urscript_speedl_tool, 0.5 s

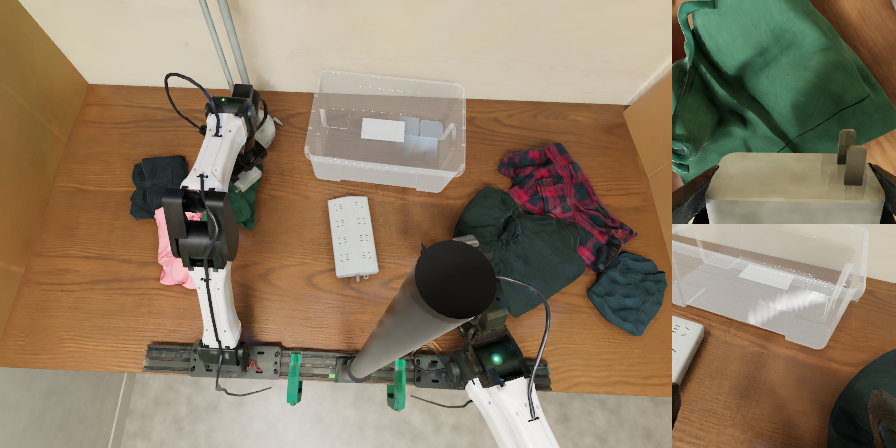R 235 756 251, -12 32 94, 98 -9 16, 93. L -229 832 465, -24 97 5, 64 12 76, 65. Camera 935, 1 93 36, 100 -1 0

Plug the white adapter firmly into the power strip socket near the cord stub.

speedl(in_tool([0.047, -0.189, 0.071, 0.62, -0.41, 0.52]), a=5) # right
rq_move(0) # right
speedl(in_tool([-0.139, 0.004, -0.081, -0.55, -0.59, -0.53]), a=5) # left
rq_move(189) # left
